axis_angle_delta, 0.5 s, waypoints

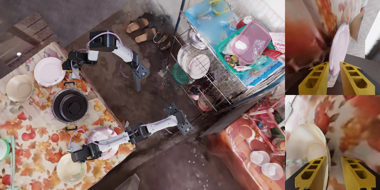R -638 -24 358, -61 24 -75, 74 52 -43, 33. L -394 482 369, -80 36 -48, -45 18 88, 24. Camera -256 -181 1683, 12 16 -98, 79 -61 0

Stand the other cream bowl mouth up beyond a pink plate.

right position: 4.2 -1.0 8.8; rotation: 0.58 0.08 -0.81 2.1; gripper: 5.3
left position: 7.4 -3.4 2.3; rotation: -0.52 -0.85 -0.01 3.2; gripper: 4.4
